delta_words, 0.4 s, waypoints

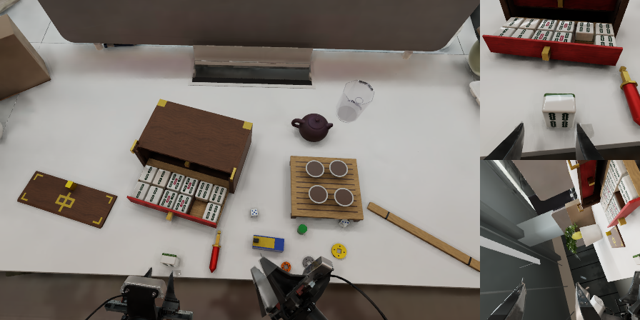R 39 577 64, -66 0 75, -29 93 -25, 43. L -168 704 64, 10 43 90, 99 2 -12, 42. Camera 750, 0 90 44, 100 0 0

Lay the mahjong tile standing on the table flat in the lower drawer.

R right 0 tipaway 0 open 1 L right 11 down 17 away 20 cw 2 tipright 1 close 1
